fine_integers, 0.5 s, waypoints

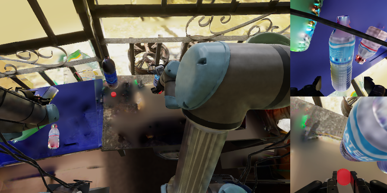R 546 -140 31, 21 6 -98, 40 -92 3, 28. L 505 511 54, 51 -4 -86, 41 89 20, 81. Camera 78 8 867, 46 -6 -89, -4 -100 5
54615,-14022,3109,-30442,-6434,-3449,2787,50533,51113,5388,6267,25333,1191,8134

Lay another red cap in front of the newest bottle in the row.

54535,-14031,2097,-30515,-6391,-3453,13,54277,50837,-756,6148,25636,1305,8078
